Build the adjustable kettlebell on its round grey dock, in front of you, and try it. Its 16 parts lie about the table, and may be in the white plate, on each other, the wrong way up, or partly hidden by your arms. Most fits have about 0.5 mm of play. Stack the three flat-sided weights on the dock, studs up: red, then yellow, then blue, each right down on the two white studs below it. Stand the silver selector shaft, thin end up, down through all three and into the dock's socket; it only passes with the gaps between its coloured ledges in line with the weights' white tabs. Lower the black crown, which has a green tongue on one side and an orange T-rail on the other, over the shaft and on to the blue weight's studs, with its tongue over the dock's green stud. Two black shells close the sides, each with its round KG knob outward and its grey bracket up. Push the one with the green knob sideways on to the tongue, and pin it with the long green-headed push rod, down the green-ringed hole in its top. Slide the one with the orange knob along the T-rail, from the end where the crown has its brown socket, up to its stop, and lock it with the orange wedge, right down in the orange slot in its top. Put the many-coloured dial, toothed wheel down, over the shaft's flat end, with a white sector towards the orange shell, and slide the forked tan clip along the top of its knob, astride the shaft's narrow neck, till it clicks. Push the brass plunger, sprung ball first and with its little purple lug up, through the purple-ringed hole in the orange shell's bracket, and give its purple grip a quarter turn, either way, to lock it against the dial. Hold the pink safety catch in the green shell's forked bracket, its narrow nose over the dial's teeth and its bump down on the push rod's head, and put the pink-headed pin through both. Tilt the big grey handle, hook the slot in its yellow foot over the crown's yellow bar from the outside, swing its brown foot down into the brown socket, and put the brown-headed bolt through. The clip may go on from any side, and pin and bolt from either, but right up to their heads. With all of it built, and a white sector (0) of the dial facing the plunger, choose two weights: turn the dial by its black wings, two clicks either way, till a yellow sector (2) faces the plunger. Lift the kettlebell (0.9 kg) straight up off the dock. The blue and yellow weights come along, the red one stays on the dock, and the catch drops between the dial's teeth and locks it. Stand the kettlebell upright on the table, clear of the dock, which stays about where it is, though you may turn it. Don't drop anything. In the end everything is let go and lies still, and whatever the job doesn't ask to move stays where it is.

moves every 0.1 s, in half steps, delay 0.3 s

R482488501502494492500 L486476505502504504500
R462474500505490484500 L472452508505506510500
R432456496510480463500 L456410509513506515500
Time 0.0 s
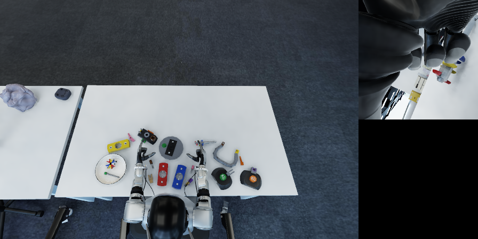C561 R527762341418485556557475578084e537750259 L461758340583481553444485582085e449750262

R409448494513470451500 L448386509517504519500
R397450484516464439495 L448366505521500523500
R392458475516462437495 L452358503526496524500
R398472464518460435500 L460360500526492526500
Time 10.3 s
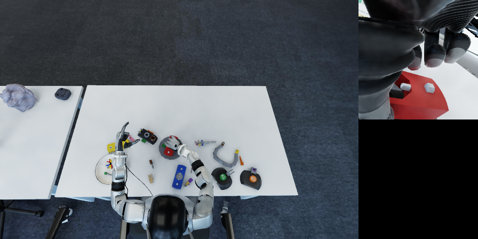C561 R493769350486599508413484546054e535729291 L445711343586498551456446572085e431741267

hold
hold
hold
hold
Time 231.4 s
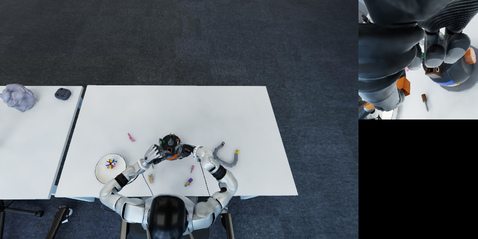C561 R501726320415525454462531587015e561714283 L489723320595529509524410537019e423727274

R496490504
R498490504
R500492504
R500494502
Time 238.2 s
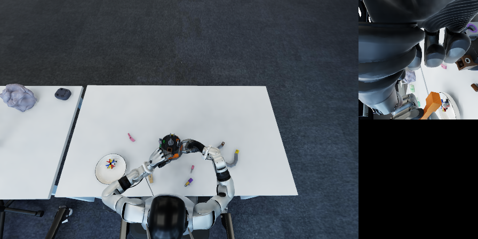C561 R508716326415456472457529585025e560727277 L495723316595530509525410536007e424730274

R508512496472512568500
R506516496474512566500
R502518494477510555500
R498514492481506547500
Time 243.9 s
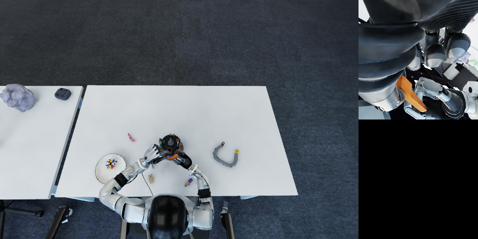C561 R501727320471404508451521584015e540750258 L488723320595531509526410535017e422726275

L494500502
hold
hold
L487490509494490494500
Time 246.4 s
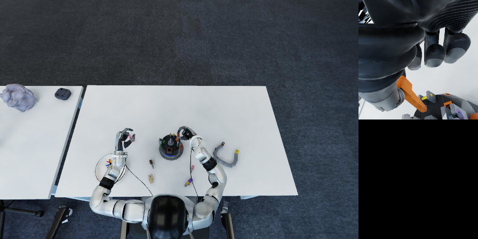C561 R503731351407537501505511599015e550717291 L445711343586498552455446572017e416720265

R517524517508508496490
R511500515508504498490
R511488513508504498490
R511488513506504498490
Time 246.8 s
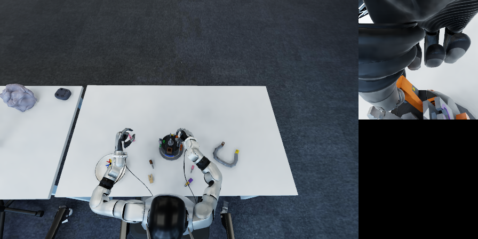C561 R501742353413550505511510599015e545719293 L445711343586498552456446572017e416720265

R511486511506504498490
R511486513506504498490
R507488510506504500490
R506490508
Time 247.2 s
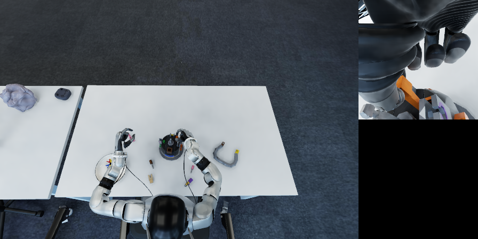C561 R501742353413550505511509599015e545719293 L445711343586498552455446572017e416720265

R502492504
hold
hold
hold
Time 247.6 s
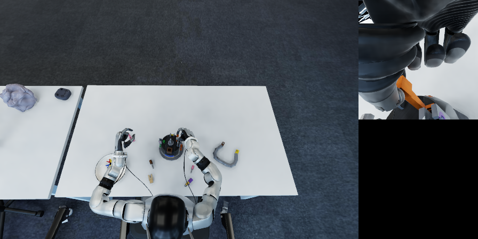C561 R502741354414550508512506599015e545719293 L445711343586498552455446572017e416720265

hold
R502506502
R502512502498500498490
R502512502
R502512500
R498508498
R498508498
R498508498
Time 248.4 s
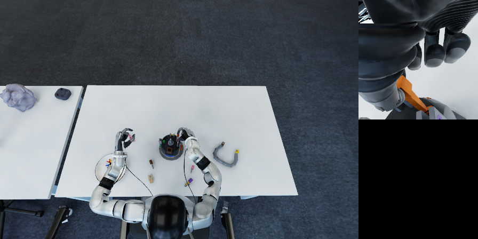C561 R503741355414550509513506599015e545719293 L445711343586498552455446572017e416720265

R498506496
R498506498
R498504498
hold
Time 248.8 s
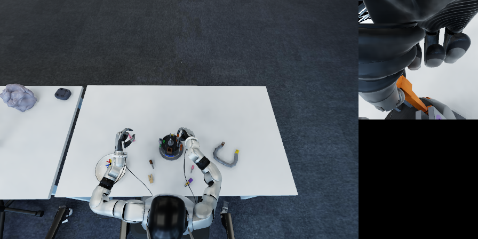C561 R503742355414551508513506599015e545719293 L445711343586498552455446572017e416720265

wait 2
R500504498
R500506498500502502490
R500506498
R500502500
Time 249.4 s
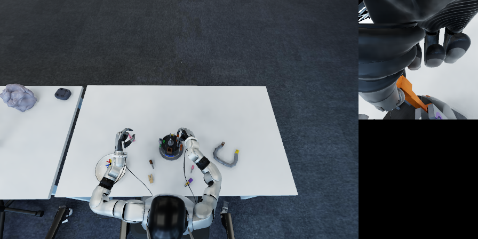C561 R503742355414551508513507599015e545719293 L445711343586498552455446572017e416720265

R500500502
R498502502
R500504502
R500504502
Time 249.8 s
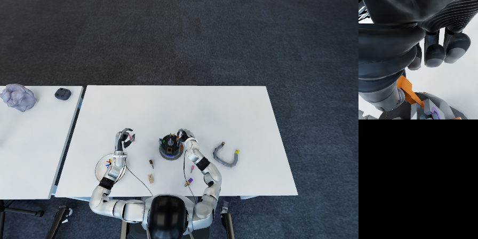C561 R503744354414551508513507599015e545720292 L445711343586498552455446572017e416720265

R500506502
R500508502
R498510502
R498512502
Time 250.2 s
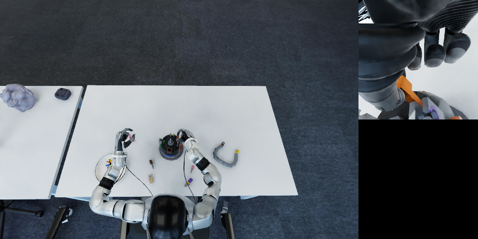C561 R503745354414550508513507599015e545721292 L445711343586498552455446572017e416720265

R498508500
hold
hold
hold
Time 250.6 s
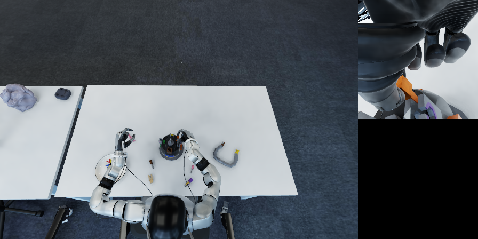C561 R503747354414550508514507599015e544722292 L445711343586498552455446572017e416720265

R500500500500500500514
hold
hold
R500500500500500500493
R500500500500500500492
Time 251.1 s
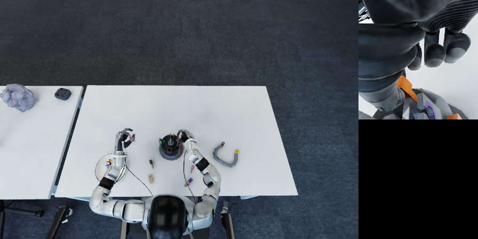C561 R503747354414550508514507599017e544722292 L445711343586498552455446572017e416720265

hold
hold
hold
hold
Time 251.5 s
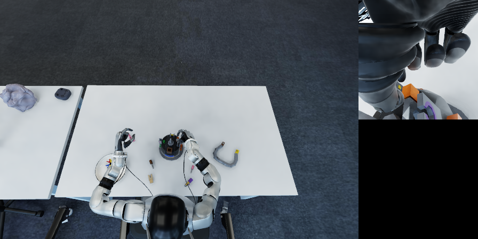C561 R503747354414550508514507599017e544722292 L445711343586498552455446572017e416720265

R502498500500500500511
R504498498500500500511
R502488498
R502478498
R502462498
R500448500
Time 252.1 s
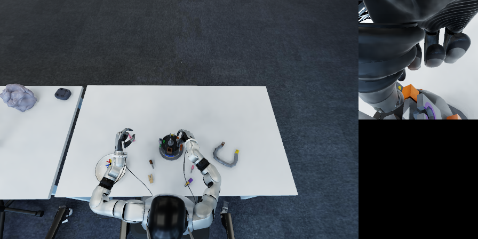C561 R503747354414550508513507599021e545722292 L445711343586498552455446572017e416720265

R498462500
R500482500
R502494500
R500494500
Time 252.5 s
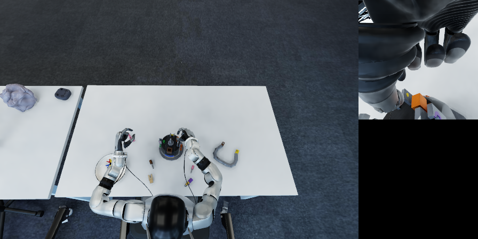C561 R503741354414551508513506599021e545719293 L445711343586498552455446572017e416720265

R500494500
R502494500
R500494500
R500496500
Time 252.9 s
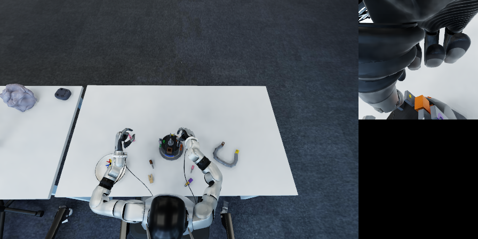C561 R503740354414551508513507599021e545718293 L445711343586498552455446572017e416720265

hold
hold
hold
R522492499514500501500 L491518491497502514505
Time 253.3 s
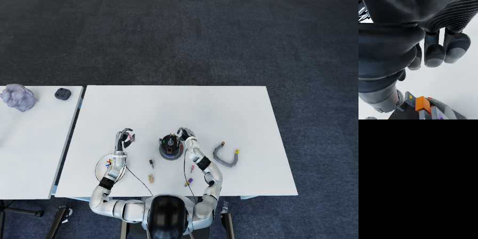C561 R503740354414550508514507599021e547719292 L445711343586498552455446572017e416720265

R546484495528502504500 L483536481494504528505
R577464487547506515500 L468556470487506551515
R593444480562508524500 L464566464484508565513
R604424470568512534500 L456570465479508575516
R604408464573514540500 L454568467477506578513
R608402457569518540500 L448566471473502578516
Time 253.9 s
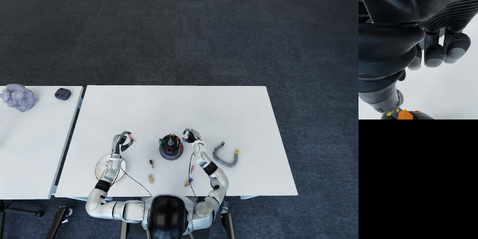C561 R515738352412544520518492598021e554723285 L440719339585519549468444577028e414716261

R611402453564522538500 L446566471471498576512
R605410449554522533500 L440564474469494576515
R599420450548522527500 L438564474469492576511
R584436457535520520500 L432562472468490574509
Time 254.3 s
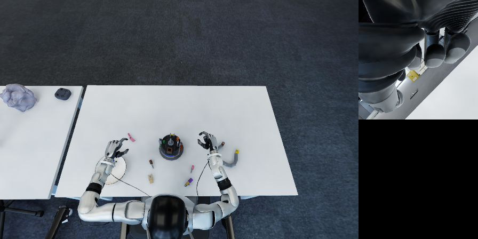C561 R535727346410514542534462586021e565729266 L432731333567563539497450586048e413704258

R572450464527520514500 L426564470468486574506
R545472477514512507500 L414570463466482574500
R519488489506506504500 L407572460466480574500
R506498496 L407568462470480570500
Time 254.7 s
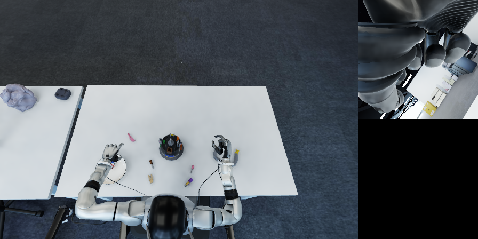C561 R552715338417488554552448568021e567731255 L423741328530593524513472595061e414694260

R504506496 L411564461474482564500
R504506496 L434564468481488543500
R504506498 L454562477489494525500
R502506498 L475540487495498512500
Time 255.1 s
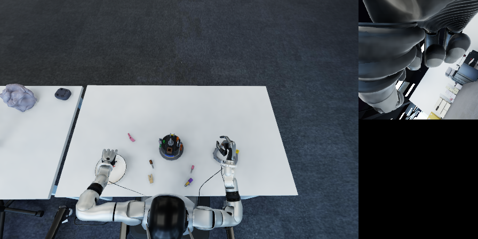C561 R555711336419483556555446563021e567731253 L410753322489599506510495599062e413699258

R502504500 L484518493496498508500
L492506496
L494504496
L494504496
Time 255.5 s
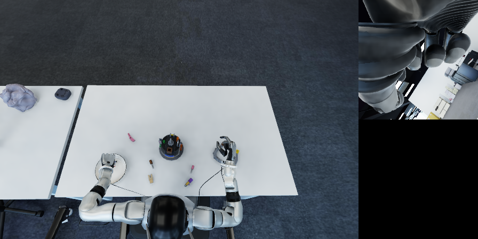C561 R556712336419483557556447564021e567731253 L404762319476597499507503600062e413707258

L494502496
L496502498
hold
hold
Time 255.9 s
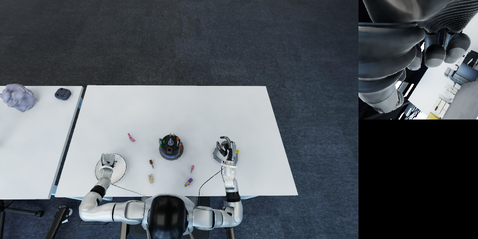C561 R556712336419483557556447564021e567731253 L404762319475597499507503600062e413707258

hold
hold
L500510500
L498518500
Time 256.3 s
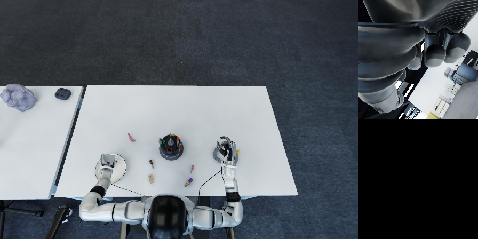C561 R556712336419483557556447564021e567731253 L404763319474597498507504600062e413707258

L498522498
L498524498
L502518500500502500489
L504512504502502500489
L504506502500502500460
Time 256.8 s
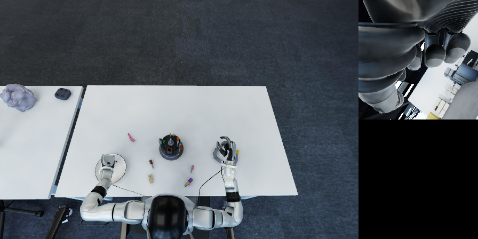C561 R556712336419483557556447564021e567731253 L403766318475597498506503600062e413710258

L504502502500502500460
L502500500500500500460
L502500500500500500460
L500500500500500500460
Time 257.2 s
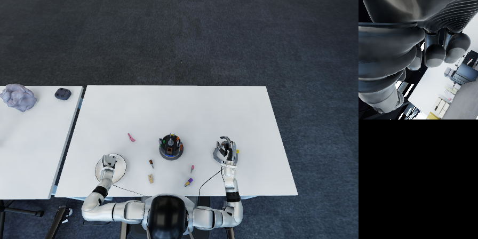C561 R556712336419483557556447564021e567731253 L404768319475597499506503600052e413712258

L502490500
L502482500
L504466500
L502452502
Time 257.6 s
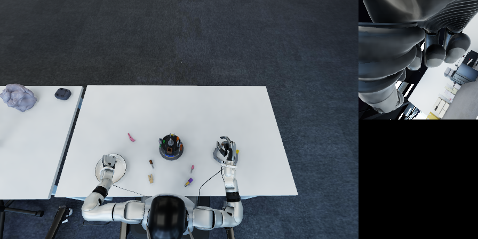C561 R556712336419483557556447564021e567731253 L404768319474597499506503600052e413711258

L504464502
L506484504
L504494506
L500496502
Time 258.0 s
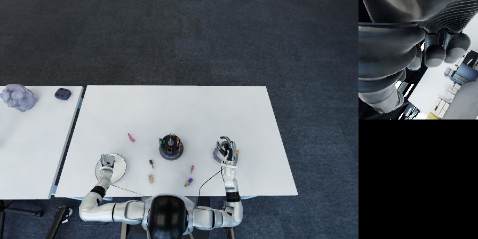C561 R556712336419483557556447564021e567731253 L403762318473596498507504600052e413707258

L500496502
L500496504
hold
hold
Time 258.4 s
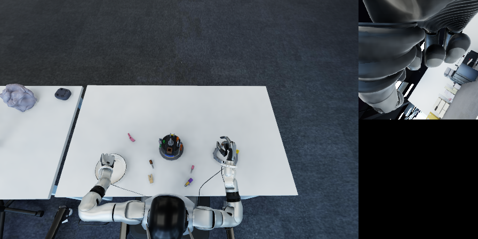C561 R556712336419483557556447564021e567731253 L404761318474596498507504600052e413706258

hold
R472508496500498506500 L524494503497506490490
R443514491501496510500 L544490503495512480490
R402516476503490520511 L582480501490520461490
R378520465504484526511 L608476499487524445490
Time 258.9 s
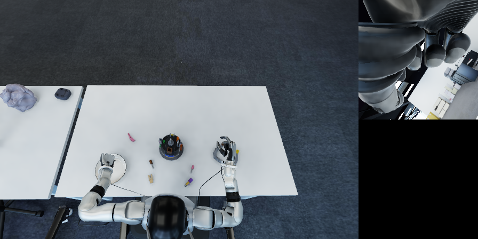C561 R555712336419483557556447564021e567732253 L404761319475597499507503600052e413705258

R364516444508474534514 L628468500486528431490
R363512430510468537510 L634462500485528425490
R370510414513460543509 L630454498485526425490
R378506403513454547507 L622448499487524425490
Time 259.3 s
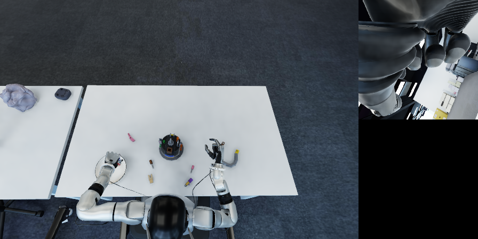C561 R539715332419470551559454567032e562737251 L417757319497600495519506598052e413700259

R400514410511454545500 L618448497487524425490
R419520419507458544500 L616446495487524425490
R433524456504472528500 L614446493485524425490
R439522486501484516500 L614450489483524425490
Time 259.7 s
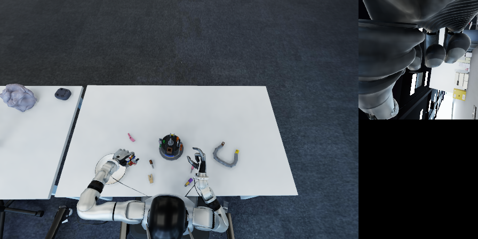C561 R518718319421447531553466577042e553744246 L439748320539591485535500594052e413702260

R458514499500492506500 L614448491483524425490
R478508495 L614446491483526427490
R490502493 L614448493482526429490
R492498493 L614450495480524431490
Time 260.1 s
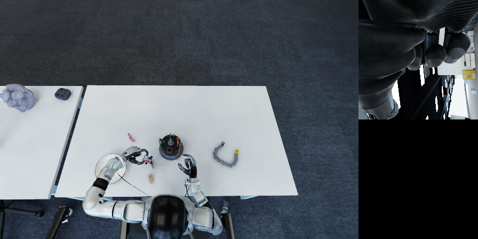C561 R507722313427434518547471584042e547747243 L458739320572563472545487588051e414713264

R492498493 L602460498480522441490
R492498493 L592466498481520449490
R494498494 L570476500484516463490
R496498496 L556482499486512473490
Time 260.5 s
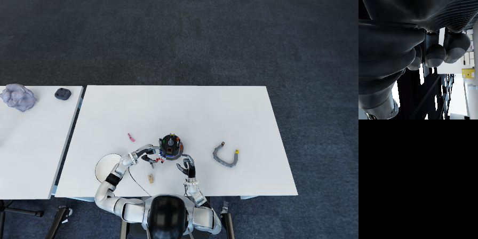C561 R506723313427434518546472584042e546748244 L478730320587524456549474583052e420725271

L534490498493508486490
L520494495498506494490
L510494495
L508494494
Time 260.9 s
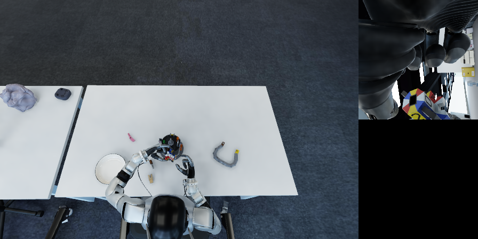C561 R505723312427434517545472585042e546748244 L489726321586502449549471582052e427731277

L508494494e508508500
L508492494
L506494496
L502498496
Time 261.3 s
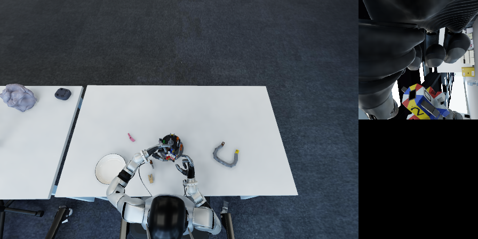C561 R505723312427434517545472585042e546748244 L490726321586500448550472582052e428732278

hold
hold
hold
hold
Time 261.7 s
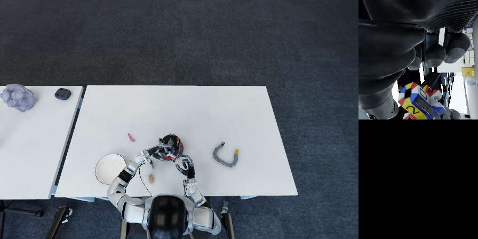C561 R505723312427434517545472585042e546748244 L491725321585499447550471581052e429733278

hold
hold
R492504506
R487506511
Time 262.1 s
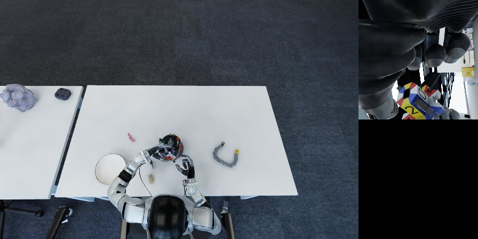C561 R505723312427434517545472585042e546748244 L491725320585499447551471581052e429733278

R487506511
R489506509498502498500
R487506511
R485508511
R487508511
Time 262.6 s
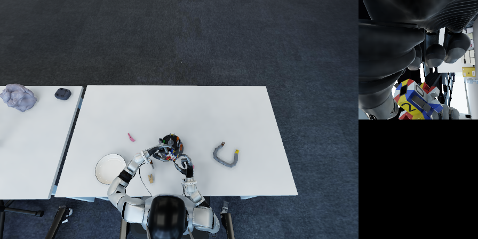C561 R504723313427433517545472585042e544749245 L491725320585499447551471581052e429733278

R489506509500500498489
R491500509500500498489
R494500506500500498463
R496500504498500498467
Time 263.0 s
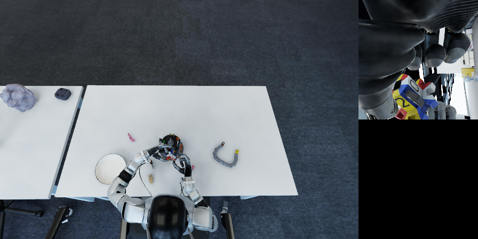C561 R502724315427434518546472584042e543749246 L491725320585499447551471581052e429733278

R496502502500500498476
R496502502500500498476
R496502502500500498476
R496502502
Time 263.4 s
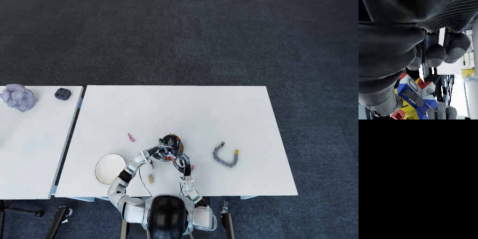C561 R501724316427434519547472584029e542750247 L491726320585500447551471581052e429733278

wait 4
L502500500500500500514
hold
L502500500500500500496
L502500500500500500492
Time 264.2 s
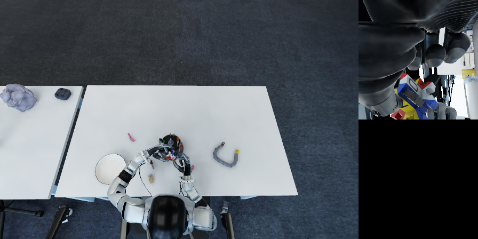C561 R501723316427434519547472584029e542750248 L491725320585500447550471581052e429733278

L502500500
L500498500
hold
hold
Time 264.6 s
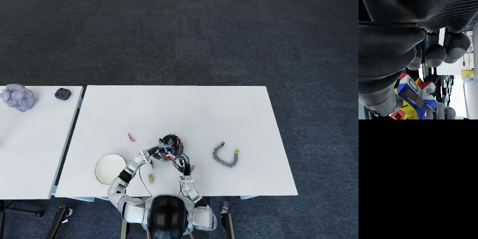C561 R501724316427435519547472584029e542750248 L491726320585500447550471581053e429733278

L500502498500500500515
L500504498500500498515
L492504502500500500506
L483504509
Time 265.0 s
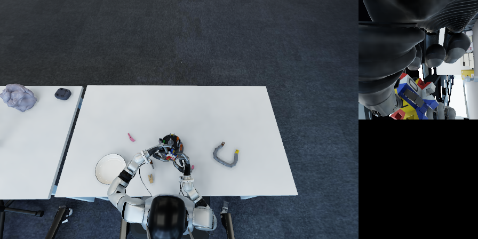C561 R501724316427435519547472584029e542750248 L491726320585500447550471581054e429733278

L473506516
L467500518
L471496518
L475496516
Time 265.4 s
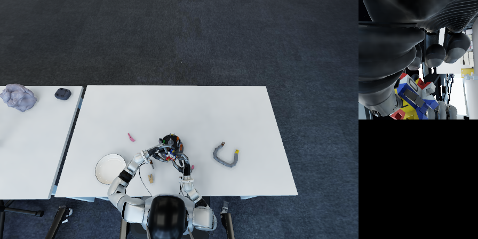C561 R500724316427435518546472584029e542750248 L490727321585500447551471581060e429733278

L479496513
L479496513
L479496513
L477496513
